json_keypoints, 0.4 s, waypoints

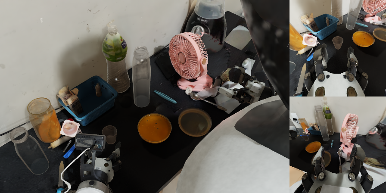R 288 -334 144, 97 26 -1, 26 -97 0, 85. L 393 63 68, 68 -69 -26, -71 -70 -1, 61. Camera 32 237 717, 49 -44 -75, -67 -74 0
{"right": {"points": [171.8, -365.6, 145.2, 274.0, -283.6, 144.2, 301.3, -385.2, 144.3]}, "left": {"points": [311.5, 145.8, 98.9, 364.0, 35.0, 67.2, 421.6, 91.6, 67.9]}}

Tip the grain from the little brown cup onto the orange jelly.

{"right": {"points": [172.0, -365.7, 145.6, 274.0, -283.2, 144.5, 301.6, -385.5, 144.5]}, "left": {"points": [308.8, 148.7, 101.1, 360.8, 37.4, 69.5, 419.5, 95.1, 70.2]}}
